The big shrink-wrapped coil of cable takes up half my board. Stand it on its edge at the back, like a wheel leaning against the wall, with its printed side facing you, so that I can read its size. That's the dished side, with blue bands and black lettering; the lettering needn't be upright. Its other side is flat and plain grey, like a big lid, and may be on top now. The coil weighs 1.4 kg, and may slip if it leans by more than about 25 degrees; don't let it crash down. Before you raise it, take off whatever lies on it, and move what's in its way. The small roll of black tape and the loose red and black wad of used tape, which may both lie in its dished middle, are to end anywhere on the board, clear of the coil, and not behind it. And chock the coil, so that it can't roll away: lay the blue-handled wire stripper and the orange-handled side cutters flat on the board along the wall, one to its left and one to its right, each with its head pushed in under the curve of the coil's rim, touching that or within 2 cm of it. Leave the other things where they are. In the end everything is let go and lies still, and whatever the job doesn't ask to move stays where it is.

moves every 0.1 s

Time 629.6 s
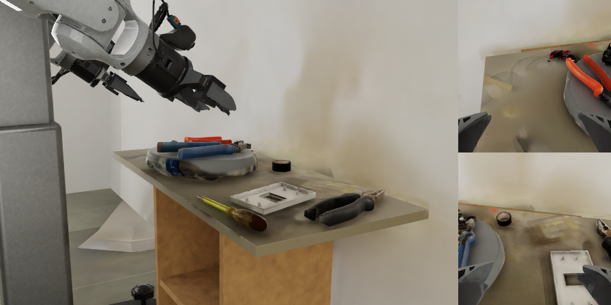C512 R495525457568555549559499419079e399445387 L445528542577558525531500405079e335444505

R507504511498500503500 L514503500499501503500
R515508521495499506500 L529506501498502507500
R521505530495498506494 L539503502498502507500
R522505530495499506494 L541501502499502506500
R521506530496499506500 L540503501499502506500
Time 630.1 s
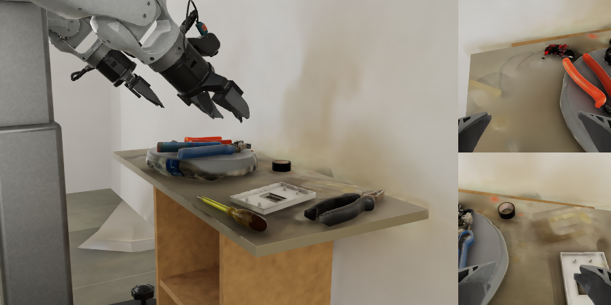C512 R501530467560567544560499420074e407453394 L459532542569569520528500404079e344452508

R514502520498499503500 L525501501499501503500
R515502520498499503500 L525501501499501504500
R515508523495499506500 L529507500498502508500
R521506530495499506500 L540503501498502506500
R515502520498499503500 L526501501499501503500
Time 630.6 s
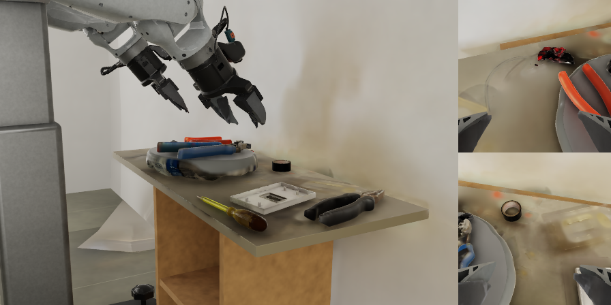C512 R509533477552576540562499421074e418461404 L473534543562577517525501403079e359461512

R515501520498499503493 L525502500499502504500
R515508523495499507493 L529507500498502508500
R521506531495499506500 L540503501498502507500
R515502520497499503500 L526501500499502503500
R513504519497499503500 L524504500499502503495
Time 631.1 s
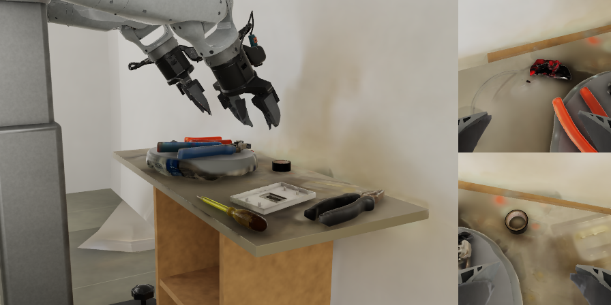C512 R515537487544583534563499422068e430465415 L485537543554583513522500403078e376465516

R515511522496499506500 L528511500498502507495
R519510530496499507500 L538509500498502507500
R513504519497499503500 L524504501499502504500
R512507519498499503492 L522508500499502504500
R511515518496499505492 L523515500499502505500
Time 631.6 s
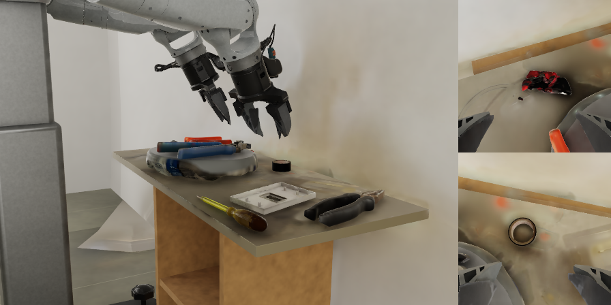C512 R521543497535589529564499423063e442465427 L498542543545589509519500402075e393465520

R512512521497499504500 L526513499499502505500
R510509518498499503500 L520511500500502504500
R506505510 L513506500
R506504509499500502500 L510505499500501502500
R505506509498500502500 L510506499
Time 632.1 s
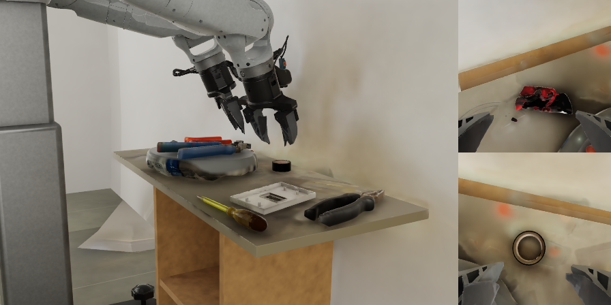C512 R525548503530592525565500424061e451462436 L506547544540591507517500402075e406463523

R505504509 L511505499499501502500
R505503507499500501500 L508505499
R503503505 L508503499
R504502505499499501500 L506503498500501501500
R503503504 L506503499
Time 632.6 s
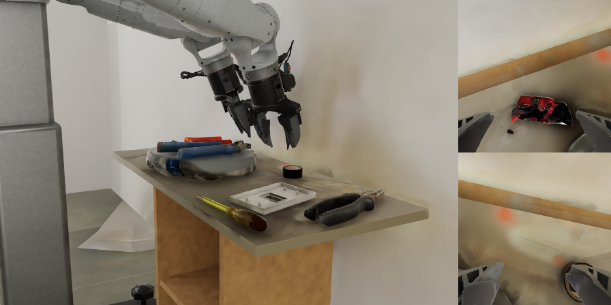C512 R526550505528593524565500424061e455460441 L509549543538592506516500401075e412461524

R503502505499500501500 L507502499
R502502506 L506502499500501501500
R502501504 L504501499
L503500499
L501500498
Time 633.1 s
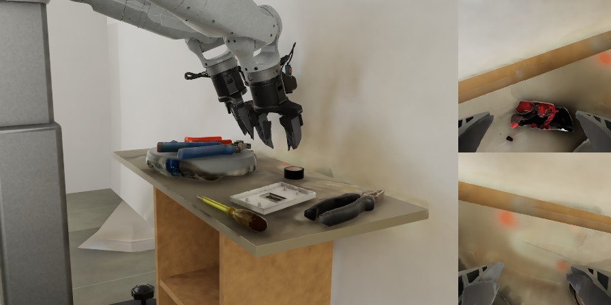C512 R527551507527593523565500424061e457459443 L511550544537593506516500401075e415459524

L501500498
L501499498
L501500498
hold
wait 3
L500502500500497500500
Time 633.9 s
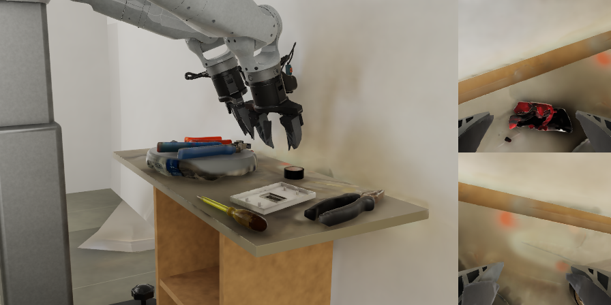C512 R527550507528593523565500424061e457459443 L511550543537593506516500401075e415459524

L500504499500495499500
L499506498500493498500
L496507499500494499500
L496507498499495500504
L498506500500495500500
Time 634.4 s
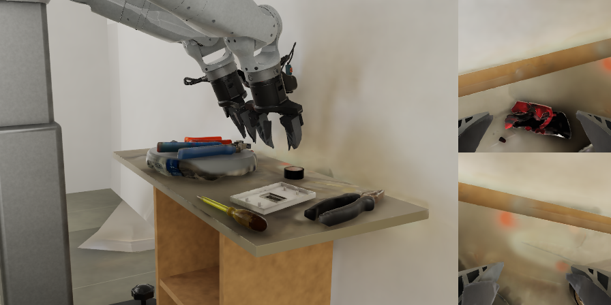C512 R527550507528593523565500424061e457459443 L511552543538592510525501403077e416459520

L498507499500494499500
L498507499499494499500
L496508498499495500500
L497507499500495499500
L498504499500496499500
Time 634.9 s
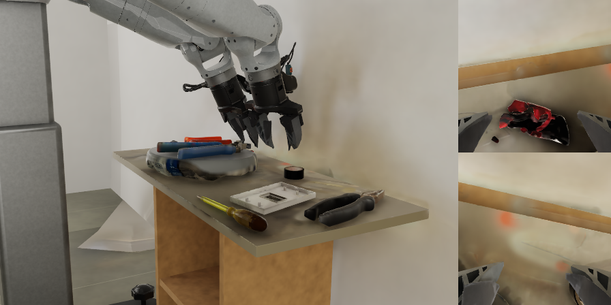C512 R527550507528593523565500424061e457459443 L511555542540591514533500406078e417459517

L497506500
L498506501
L499506501
L501504501
L501505501
